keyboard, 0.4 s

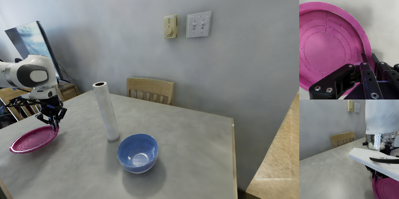R -518 373 501, -10 98 -17, 48 19 86, 10. Camera 429, -3 45 89, 100 8 0

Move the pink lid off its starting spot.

> a28 f5 s13 e6 x10
